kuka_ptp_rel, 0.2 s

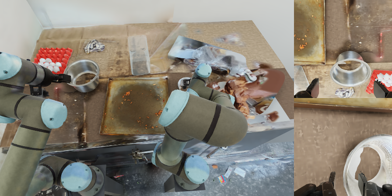R joints 62 -85 128 -144 -86 69, 487 -359 87, 20 -2 -98, 97 -10 20, 40. L joints 72 -127 111 -103 -82 -15, 373 329 431, 48 -1 -88, 1 100 0, 87. Camera -111 -47 1051, 51 -2 -86, -6 -100 -1

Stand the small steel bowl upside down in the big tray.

R: PTP_REL {A1 0.19, A2 2.65, A3 0.55, A4 -3.22, A5 -0.04, A6 0.19}
R: GRIP(39.5)
